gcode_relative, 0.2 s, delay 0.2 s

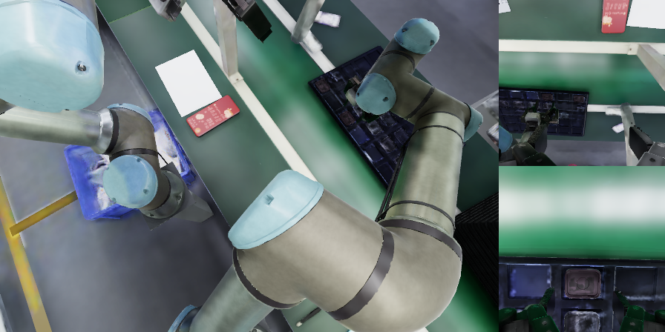R 664 145 62, 0 0 -100, 4 100 0, 66. L 375 315 425, 49 -2 -87, 0 100 -3, 88. Camera 175 11 765, 14 22 -96, 84 -54 0

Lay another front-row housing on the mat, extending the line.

T1 G91 G1 X-2.1 Y0.0 Z-9.6 A0.0 B0.0 C-0.2 S66.3
T2 G91 G1 X0.0 Y0.0 Z0.0 A0.0 B0.0 C0.0 S87.6
